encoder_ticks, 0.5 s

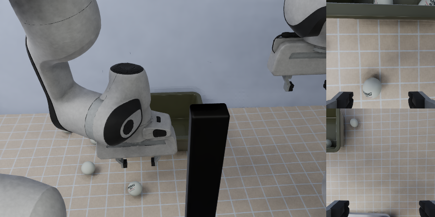R joints 0 -38 1 -160 1 120 44, 323 -296 326, -3 0 -100, 1 -100 0, 78. L joints -11 7 -20 -160 0 167 13, 318 95 100, -1 -4 -100, 0 -100 4, 64. Camera -244 59 706, 79 -4 -61, -5 -100 0
2047,1613,2060,232,2054,3414,2554,78,1922,2131,1819,228,2053,3954,2201,64

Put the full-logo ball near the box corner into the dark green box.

2047,1613,2060,232,2054,3414,2554,78,1837,2172,1929,195,2200,4021,2081,64
